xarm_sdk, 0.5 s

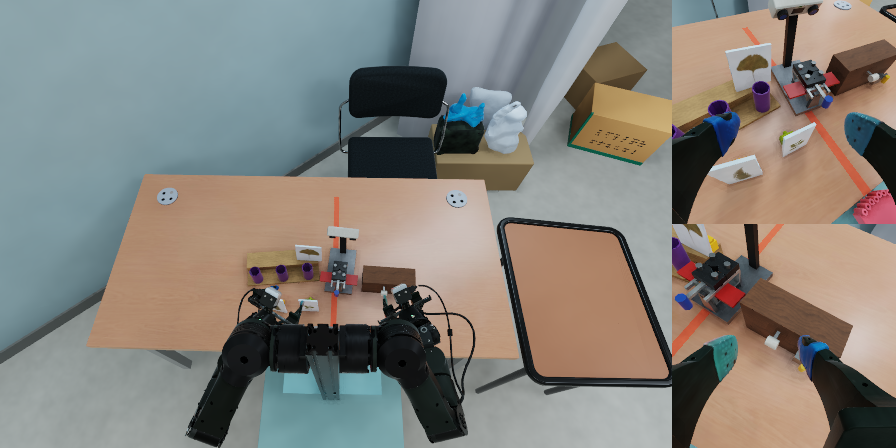R 225 -191 183, 79 32 -53, 43 -90 10, 48. L 207 122 209, 77 -48 -42, -51 -86 5, 85. Camera -179 -37 1311, 50 2 -87, 1 -100 -1
right.set_servo_cartesian([225.1, -191.3, 182.9, 169.5, -57.7, 34.6])
right.set_gripper_position(438)
left.set_servo_cartesian([206.6, 122.1, 209.3, 173.1, -65.3, -24.4])
left.set_gripper_position(783)

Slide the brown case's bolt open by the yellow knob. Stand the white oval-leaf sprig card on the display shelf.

right.set_servo_cartesian([228.9, -215.2, 127.1, 178.6, -47.1, 12.0])
right.set_gripper_position(267)
left.set_servo_cartesian([200.9, 97.6, 167.9, 174.0, -50.1, -10.7])
left.set_gripper_position(779)
